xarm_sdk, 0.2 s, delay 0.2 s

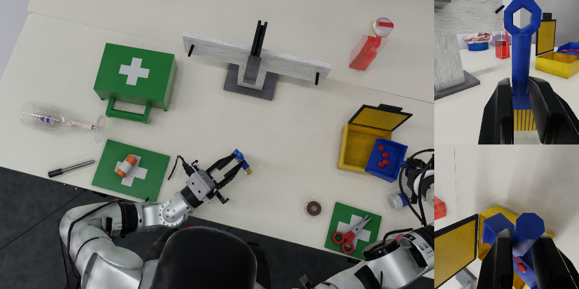R 352 -351 74, 57 12 -82, -79 -19 -58, 14. L 267 5 87, 78 -62 12, -62 -78 0, 14. Camera 74 -2 940, 25 6 -97, 24 -97 0
right.set_servo_cartesian([352.2, -350.7, 74.4, -144.6, -0.4, -77.0])
right.set_gripper_position(143)
left.set_servo_cartesian([267.2, 5.3, 87.2, -1.3, -82.9, 143.0])
left.set_gripper_position(142)

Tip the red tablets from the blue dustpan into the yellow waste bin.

right.set_servo_cartesian([358.0, -354.7, 85.6, -141.9, -0.4, -78.2])
right.set_gripper_position(0)
left.set_servo_cartesian([267.1, 5.1, 87.0, -1.2, -82.9, 142.9])
left.set_gripper_position(0)
